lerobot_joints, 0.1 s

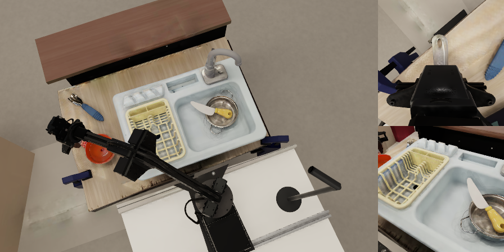R joints 44 41 -17 1 65 -5, 312 298 27, 0 0 -100, 74 -67 0, 19. Camera -36 81 1001, 26 -10 -96, -38 -92 0
{"j1.pos": 44.1, "j2.pos": 41.5, "j3.pos": -17.2, "j4.pos": 1.3, "j5.pos": 64.7, "j6.pos": -4.7, "grip.pos": 34}

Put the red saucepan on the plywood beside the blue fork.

{"j1.pos": 43.9, "j2.pos": 42.1, "j3.pos": -16.6, "j4.pos": 1.6, "j5.pos": 63.3, "j6.pos": -5.0, "grip.pos": 0}
